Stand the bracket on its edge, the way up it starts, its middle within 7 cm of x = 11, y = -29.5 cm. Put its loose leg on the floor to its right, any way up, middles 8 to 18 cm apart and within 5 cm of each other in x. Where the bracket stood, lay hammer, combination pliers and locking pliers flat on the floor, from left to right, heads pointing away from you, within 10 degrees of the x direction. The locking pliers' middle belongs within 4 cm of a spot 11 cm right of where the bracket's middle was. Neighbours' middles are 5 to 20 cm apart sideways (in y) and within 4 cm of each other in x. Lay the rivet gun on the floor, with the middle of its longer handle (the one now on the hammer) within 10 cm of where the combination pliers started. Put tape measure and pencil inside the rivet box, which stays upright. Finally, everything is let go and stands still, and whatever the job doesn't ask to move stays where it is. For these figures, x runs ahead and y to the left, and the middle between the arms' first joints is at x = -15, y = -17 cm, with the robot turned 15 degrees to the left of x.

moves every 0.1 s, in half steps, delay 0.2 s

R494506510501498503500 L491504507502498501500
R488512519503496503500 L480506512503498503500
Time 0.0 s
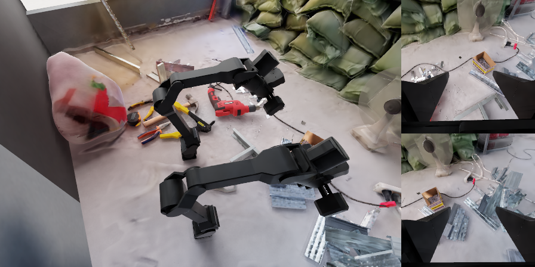C552 R591636312576563513517499401086 L575637397575565515520500402086

R471526540506492511460 L453514527508496507500
R457538560508488518460 L433522540513494511500
R443550581506482528471 L410532555517490517500
R434558592503480536492 L399536561518488520500
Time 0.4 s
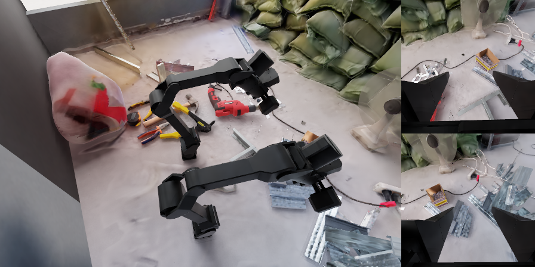C552 R585642322569570520523505403042 L564641404570568522524507403086

R430560597497476542509 L393538565520488525500
R428560596491476546500 L393538565519488529500
R429560594482476547500 L392540567513488537500
R428560596475474546500 L393542570510488540500
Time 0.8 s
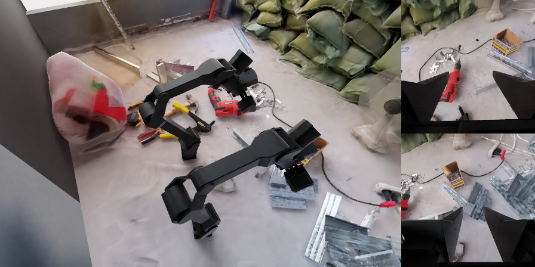C552 R573652339546585526535510407042 L545647415557575535529521407086

R429560594471474542500 L398544569503488542500
R427558592467474541500 L399546570498490544500
R432564591468478533500 L398548568490492541460
R435568588473482526500 L395548564490492537460
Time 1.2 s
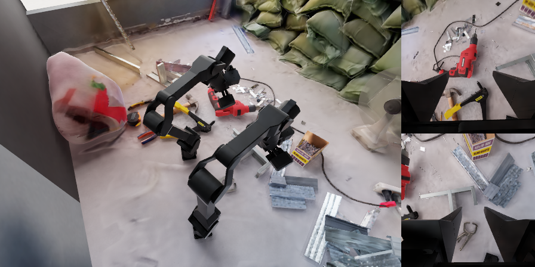C552 R557666360511599511551504414042 L521657430527588538528531409079

R453576565483490515500 L390548556485494533460
R470580544491494507500 L389548549480496529478
R488562519 L387544548476496523500
R496540509 L387540548474496518500
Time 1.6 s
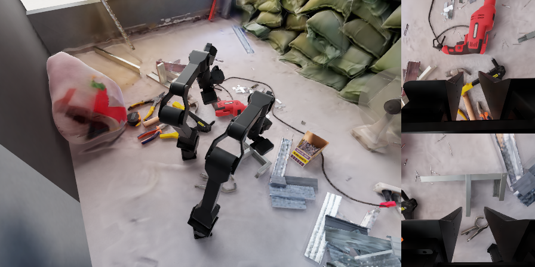C552 R548679372501600500557500418042 L502666440507595530525527407030

R499518502 L387534552476498512500
R500506500 L388534555477500508500
L389530559481500503500
L389530559484498502500
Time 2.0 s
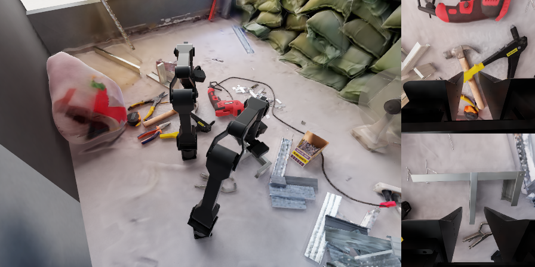C552 R547684373501600500557499418042 L476674451499599511526511404028

L392534561487500501500
L395542560486500499500
L420556544490500498500
L445568532
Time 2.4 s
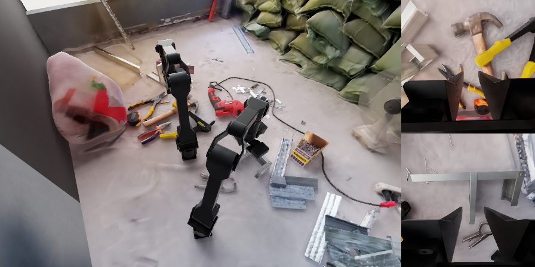C552 R547684373501600500557499418042 L458681462500600501527501404028

L474556516
L489538506
L497518501
L500506500
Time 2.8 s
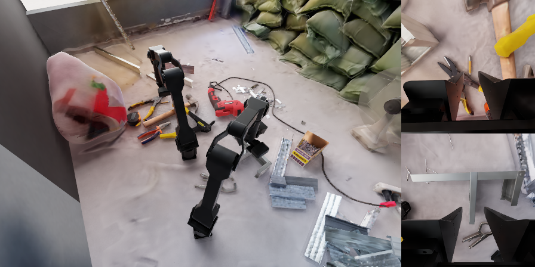C552 R547684373501600500557499418042 L451692465500600499527499404028

hold
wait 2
R501510498 L497512501
R499520497 L496526500
R501536498 L497542501
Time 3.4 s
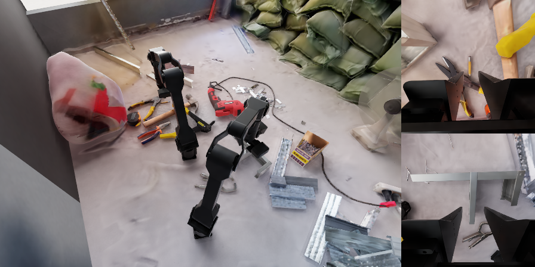C552 R547685372501600500557499418042 L450693465500600500527500404028

R500546500500502500500 L496554500
R500542500 L497546501
R500534500 L498536499
R500526500 L502520501
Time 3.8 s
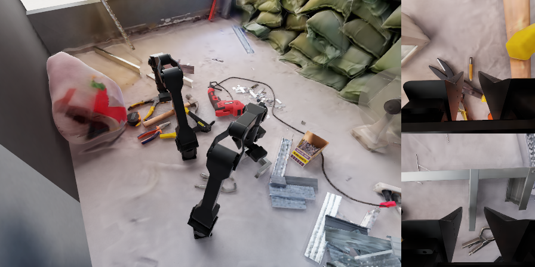C552 R547693372501600500556499417042 L450703465500600499527500404028

R502522501 L503512499
R502512501500500500460 L500504500498500499471
R502504501500500500460 L500502500498500499471
R500500500500500500474 L500500500500500500487
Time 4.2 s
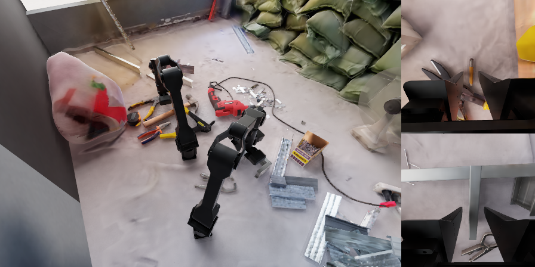C552 R547697372501600500556499417026 L450705465500600499527499404013

R500500500500500500488 L500500500500500500495
R499500502500500500488 L501502498500500500495
R499500502500500500488 L500500500500500500495
R491498494 L502488501
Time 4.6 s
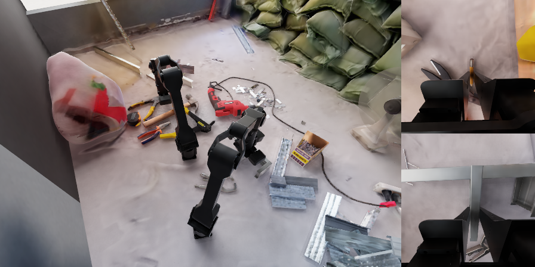C552 R547697372501600500556499417013 L450705465500600499527499404005

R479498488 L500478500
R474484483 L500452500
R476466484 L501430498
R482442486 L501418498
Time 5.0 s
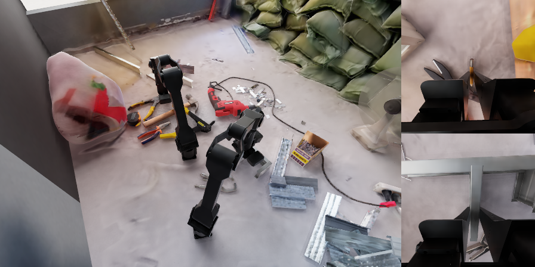C552 R544695370501600500556499417013 L450699466500600499527499404000

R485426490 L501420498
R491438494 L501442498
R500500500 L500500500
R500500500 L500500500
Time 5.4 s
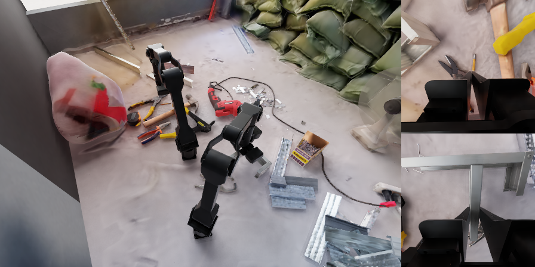C552 R541683368501600499556499417013 L450686465500600499527499404000

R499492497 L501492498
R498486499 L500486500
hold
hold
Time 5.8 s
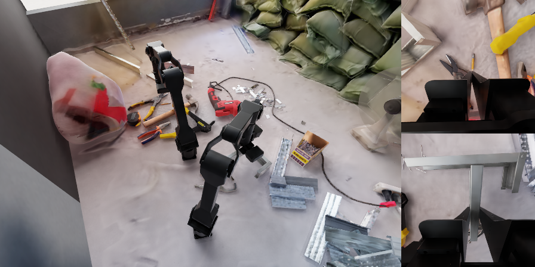C552 R541683368501600500556499417013 L450686465500600499527499404000

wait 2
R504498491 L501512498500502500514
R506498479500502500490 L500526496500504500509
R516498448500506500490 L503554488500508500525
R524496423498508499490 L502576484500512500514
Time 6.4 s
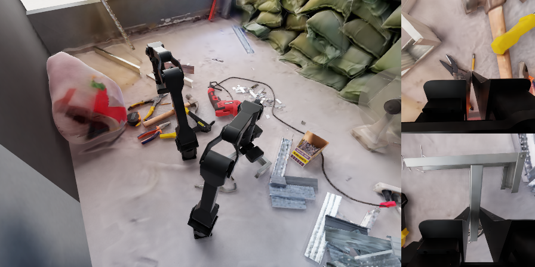C552 R542683366501600500555499417013 L450688465500600499525499403013

R534494397498512499490 L503570488500508500511
R539492384500516500490 L500556496
R546496378499522502490 L500538500
R547494381500526500490 L500530500
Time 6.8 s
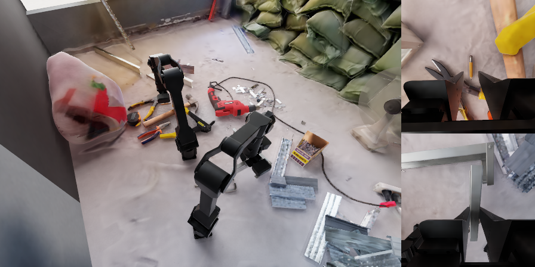C552 R548682347501600499548499412013 L450701462500600499520499402028

R550496382500532500490 L500518500
R555498382500536500490 L500510500
R549500380500534500490 L502502501500500500472
R540500376500530500490 L502500501500502500472
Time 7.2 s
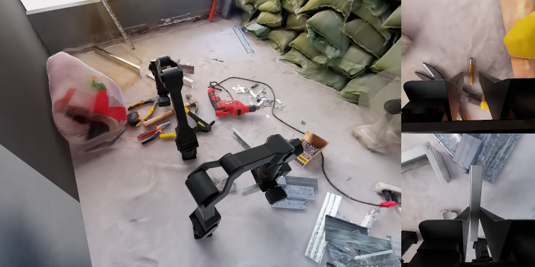C552 R559681323501600499528499404013 L450705462500600499520499402028

R517502374500530500490 L500502500500500500486
R500502373500532500490 L499502502500500500495
R474506380500526500490 L500502500500500500495
R455510386500522500490 L500500500500500500495
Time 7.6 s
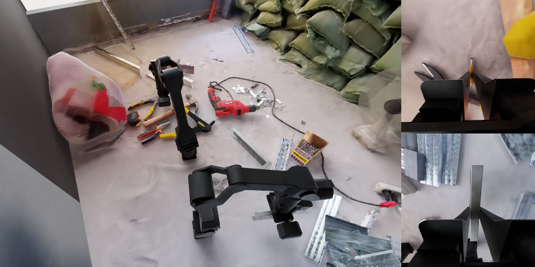C552 R562681294500600499503499400013 L450705462500600499520499402005

R450512409499514502490 L500492500
R454512431500510500490 L500480500
R469534458 L500452500
R481556471500504500490 L501428498
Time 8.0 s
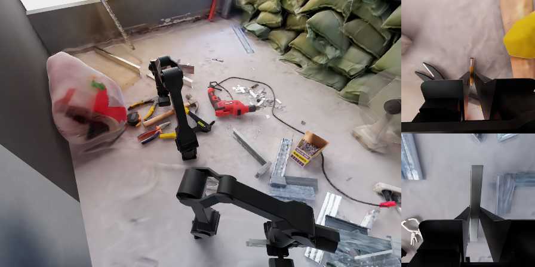C552 R553684278500600499494499400013 L450703462500600499520499402005

R492556488 L503418499
R498546495 L503418499
R500534500 L500440500
R500526500 L500462500
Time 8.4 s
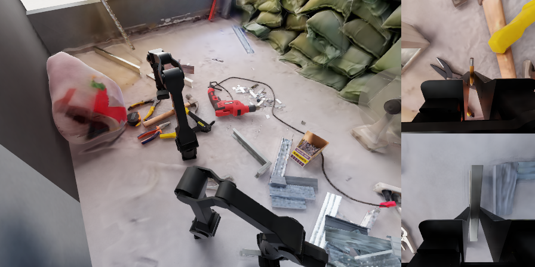C552 R551694275500600499493499400013 L450688462500600499520499402005

R500514500500500500524 L499484502
R499506502500500500524 L500494500
R499502502500500500522
hold
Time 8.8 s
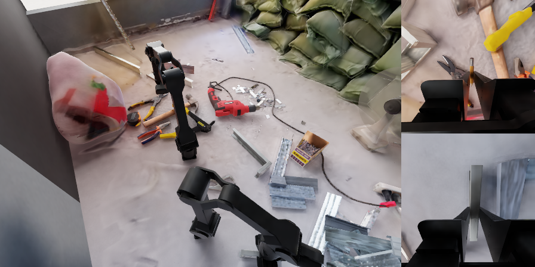C552 R551696275500600499493499400037 L450684462500600499520499402005

hold
hold
hold
hold
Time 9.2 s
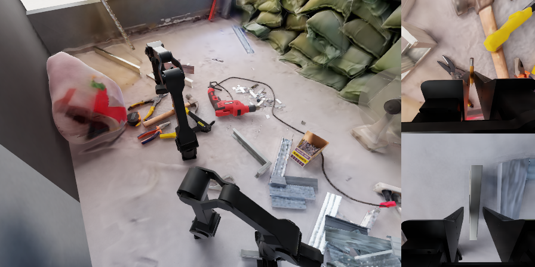C552 R551696275500600499493499400036 L450684462500600499520499402005

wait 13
L511498498502498501495
L524496494502496501495
L554490483503492499495
L577484474503488499495
L604480465503484499495
L619478461505478498495
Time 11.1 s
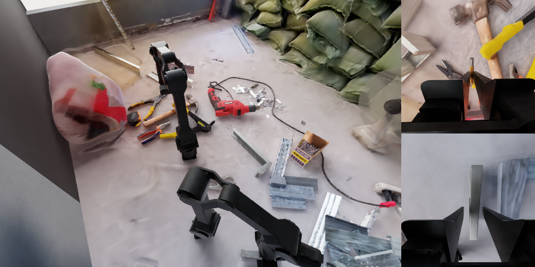C552 R551696275500600499493499400036 L460682459500600500525500403005

L624478456506472496495
L622478458509468495495
L626482459507462492495
L626484459509456488495
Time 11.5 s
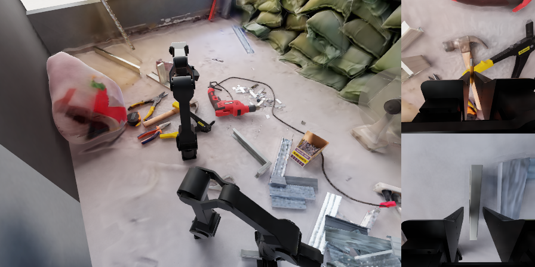C552 R551697275500600499493499400036 L487677450500600505545505411005

L624488458508450484495
L622492458509444482495
L621496453504446480495
L623500449502450477495
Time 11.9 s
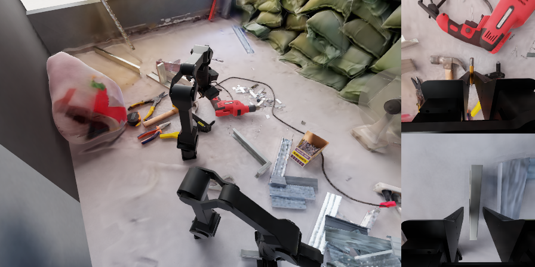C552 R551696275500600499493499400036 L509675443505599512570505429005

L620500442499452476495
L617500436495452474495
L608498437491448473495
L601498439489446472495
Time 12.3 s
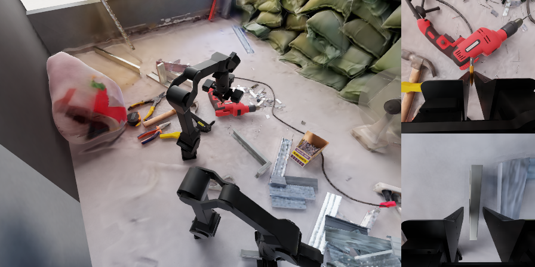C552 R551696275500600499493499400036 L533675432514598516590494457005

L606498438486444471495
L613500437482444469495
L619498437479450472495
L620496440477456476495
